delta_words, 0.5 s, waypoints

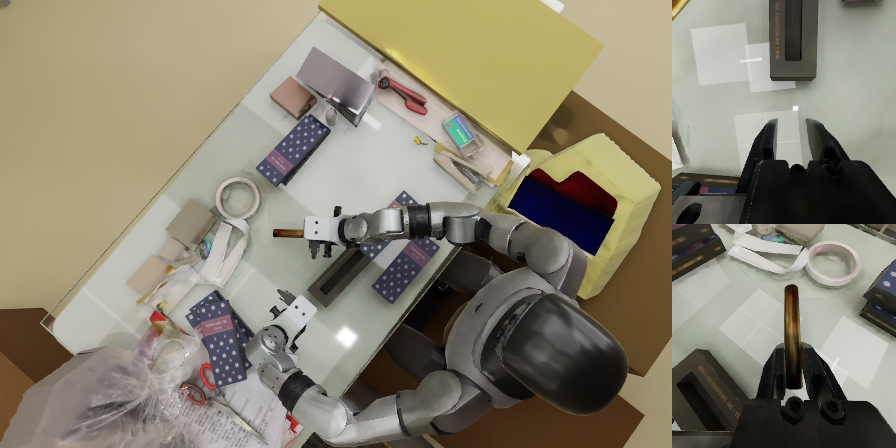R -64 1089 132, -69 72 3, 2 -2 100, 15. L -92 1090 -47, 29 91 28, 70 0 -71, 30. Camera 1131, -1 99 14, 100 1 0

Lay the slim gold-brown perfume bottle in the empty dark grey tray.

R right 45 up 14 near 35 tipnear 1 ccw 24 close 5 L right 0 close 1
